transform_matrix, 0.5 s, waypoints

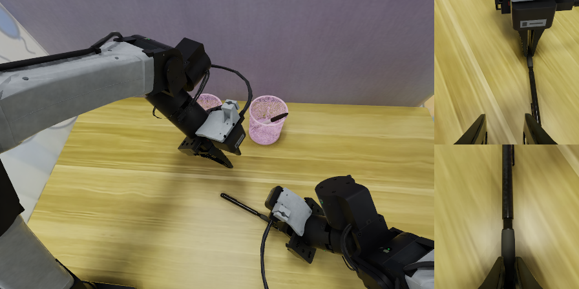R 181 -85 15, 27 61 -74, 91 -41 -1, 9. L 274 15 128, -29 -66 -70, -90 44 -5, 29. Camera 59 -5 550, 49 10 -86, 10 -99 -6
right matrix: 0.310 0.911 0.270 0.181 0.674 -0.411 0.614 -0.085 0.671 -0.009 -0.742 0.015; gripper: 0.009
left matrix: -0.341 -0.895 -0.287 0.274 -0.608 0.443 -0.658 0.015 0.717 -0.050 -0.696 0.128; gripper: 0.029

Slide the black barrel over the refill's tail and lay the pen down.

right matrix: 0.322 0.904 0.281 0.182 0.674 -0.427 0.602 -0.088 0.665 -0.004 -0.747 0.014; gripper: 0.004
left matrix: -0.328 -0.894 -0.307 0.272 -0.612 0.448 -0.652 0.017 0.720 -0.026 -0.694 0.122; gripper: 0.030
